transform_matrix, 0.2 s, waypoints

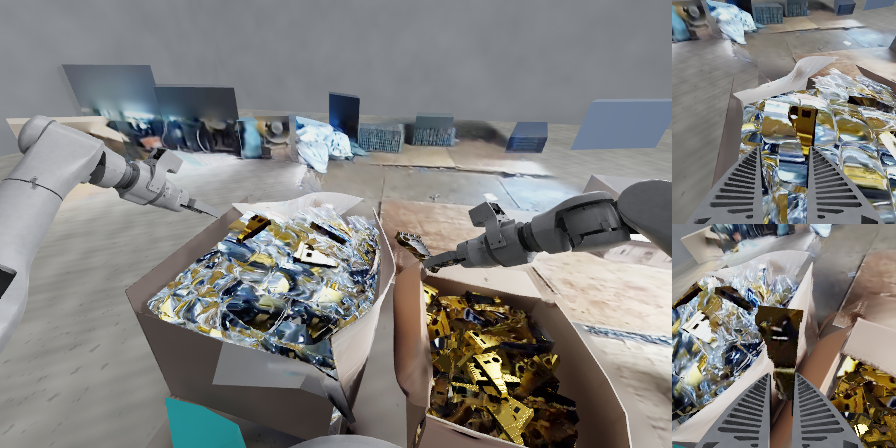R 594 -231 629, 56 43 -71, 34 -90 -28, 28. L 736 395 707, 67 -28 -69, -38 -92 0, 60. Base. Camera 36 27 1073, 86 -1 -50, 0 -100 1
right matrix: 0.755 0.339 0.561 0.594 0.082 -0.898 0.433 -0.231 0.650 -0.281 -0.706 0.629; gripper: 0.028
left matrix: 0.636 -0.385 0.669 0.736 -0.266 -0.923 -0.278 0.395 0.724 -0.001 -0.690 0.707; gripper: 0.060
base: 0.000 0.000 0.000

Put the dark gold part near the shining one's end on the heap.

right matrix: 0.721 0.384 0.577 0.604 0.098 -0.881 0.463 -0.195 0.686 -0.278 -0.672 0.655; gripper: 0.000
left matrix: 0.632 -0.385 0.673 0.736 -0.264 -0.923 -0.281 0.395 0.729 0.000 -0.685 0.707; gripper: 0.061
